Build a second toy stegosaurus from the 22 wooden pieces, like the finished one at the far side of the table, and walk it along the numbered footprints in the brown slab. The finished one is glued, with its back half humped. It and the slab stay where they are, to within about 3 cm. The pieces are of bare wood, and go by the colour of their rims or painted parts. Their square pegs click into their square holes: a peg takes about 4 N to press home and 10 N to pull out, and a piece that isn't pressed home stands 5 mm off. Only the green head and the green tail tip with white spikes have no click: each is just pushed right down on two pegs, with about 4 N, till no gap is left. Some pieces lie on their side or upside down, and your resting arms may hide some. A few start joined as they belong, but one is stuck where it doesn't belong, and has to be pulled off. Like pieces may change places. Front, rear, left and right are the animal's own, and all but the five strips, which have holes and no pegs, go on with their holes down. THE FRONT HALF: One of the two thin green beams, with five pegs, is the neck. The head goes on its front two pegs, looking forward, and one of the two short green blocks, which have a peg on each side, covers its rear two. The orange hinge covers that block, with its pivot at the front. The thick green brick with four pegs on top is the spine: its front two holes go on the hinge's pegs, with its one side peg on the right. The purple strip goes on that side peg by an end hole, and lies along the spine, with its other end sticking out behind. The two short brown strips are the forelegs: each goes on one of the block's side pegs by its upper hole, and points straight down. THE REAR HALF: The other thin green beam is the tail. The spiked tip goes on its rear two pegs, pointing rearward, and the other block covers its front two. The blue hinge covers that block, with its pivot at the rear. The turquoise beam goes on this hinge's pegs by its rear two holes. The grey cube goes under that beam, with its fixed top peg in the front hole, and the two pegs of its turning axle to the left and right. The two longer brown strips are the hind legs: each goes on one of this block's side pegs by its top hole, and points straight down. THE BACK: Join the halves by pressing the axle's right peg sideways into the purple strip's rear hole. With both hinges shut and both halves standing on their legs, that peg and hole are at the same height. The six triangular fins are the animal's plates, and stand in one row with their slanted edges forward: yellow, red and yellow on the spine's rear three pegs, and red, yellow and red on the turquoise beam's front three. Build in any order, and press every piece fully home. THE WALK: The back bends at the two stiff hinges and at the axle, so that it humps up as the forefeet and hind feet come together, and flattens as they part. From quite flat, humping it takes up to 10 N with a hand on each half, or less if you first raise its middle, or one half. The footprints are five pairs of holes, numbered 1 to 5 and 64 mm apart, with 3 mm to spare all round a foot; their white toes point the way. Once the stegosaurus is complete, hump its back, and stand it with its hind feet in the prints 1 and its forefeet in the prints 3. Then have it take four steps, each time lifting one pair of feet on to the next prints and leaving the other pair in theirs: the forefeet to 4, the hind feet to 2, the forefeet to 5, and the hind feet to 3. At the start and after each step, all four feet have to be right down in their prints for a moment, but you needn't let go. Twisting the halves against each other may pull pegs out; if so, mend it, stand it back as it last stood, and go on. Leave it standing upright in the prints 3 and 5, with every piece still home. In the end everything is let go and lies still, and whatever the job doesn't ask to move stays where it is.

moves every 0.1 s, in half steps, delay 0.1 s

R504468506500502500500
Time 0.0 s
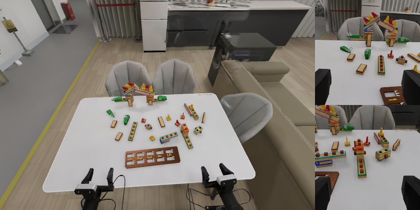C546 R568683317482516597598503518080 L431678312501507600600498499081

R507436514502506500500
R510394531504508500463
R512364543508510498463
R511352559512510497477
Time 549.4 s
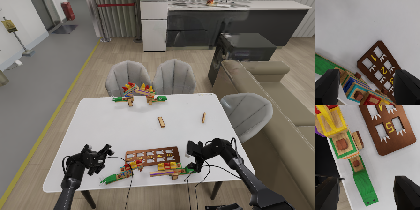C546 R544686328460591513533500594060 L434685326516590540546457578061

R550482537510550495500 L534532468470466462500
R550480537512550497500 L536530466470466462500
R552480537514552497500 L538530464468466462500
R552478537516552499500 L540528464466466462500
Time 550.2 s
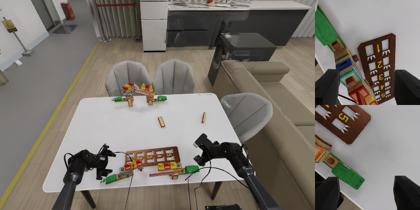C546 R557679333474590536576496565060 L440691323530591529502469595061

R554466535522548503500 L544520462464466462500
R556464535524548503500 L544518462464468462500
R556462535526548503500 L544516462466472464500
R556460535526548503500 L544514462468476466500
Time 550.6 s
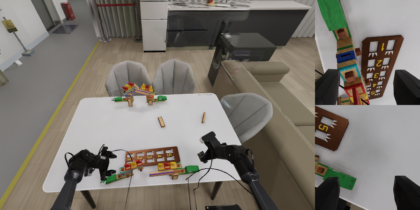C546 R563675335482587547590496543060 L442693323536590525481481596061

R554460535528546503500 L544514464469480470500
R550460533528540503500 L542512464471484473500
R542466532524530501500 L538510466475490477500
R538468532524526499500 L538512466479492477500
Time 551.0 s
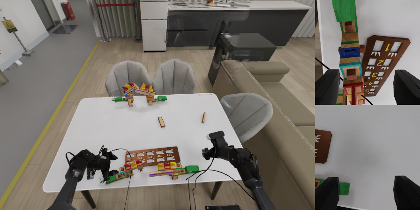C546 R569672335490583555598498521060 L444695322540589522470489595061

R536470532524522499500 L538514466479494479500
R535470530524520497500 L538514468481494479500
R535472530524518497500 L533508472483496481500
R533472530524518497500 L531504474487498483500
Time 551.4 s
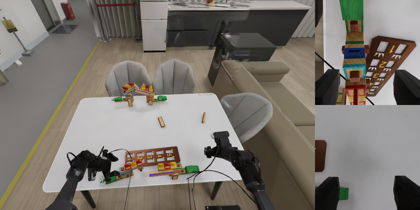C546 R572670336493581559599500511060 L445697321542588520468494594061

R529476529522514495500 L531502474487498485500
R527480529520512495500 L529500471487498485500
R526486531520512495500 L529500471487498485500
R524486531520508493500 L529500471487500485500
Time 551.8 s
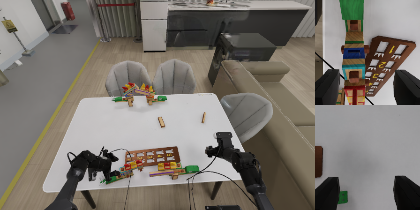C546 R573670336496579561600502504060 L446697321542588521466494594061

R520482531518506493500 L527500473489502485500
R519478529518502491500 L521498479491502490500
R517476529518502491500 L513498487494502494500
R517476529518500491500 L504498492
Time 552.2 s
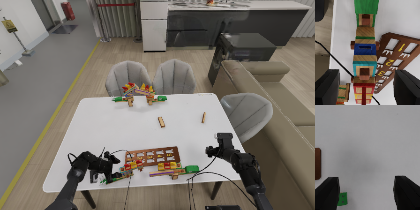C546 R574671336497579561600503502060 L449697318547587516466501594061

R517478529516500491500 L502498496
R513480527514500493500
R509484520512500495500
R505490514508500496500
